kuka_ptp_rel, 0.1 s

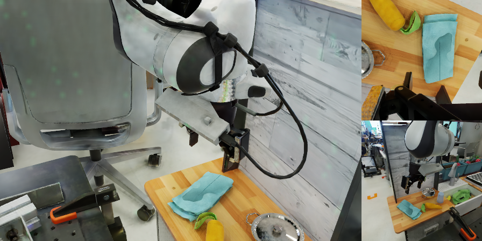R joints 2 43 16 -114 -8 161 -3, 572 214 143, 3 16 -99, -40 91 13, 85. Camera 273 -305 590, 35 78 -52, 91 -41 0

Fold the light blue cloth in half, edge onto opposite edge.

PTP_REL {A1 -0.09, A2 0.01, A3 0.08, A4 0.02, A5 -0.13, A6 -0.03, A7 0.08}
GRIP(84.8)
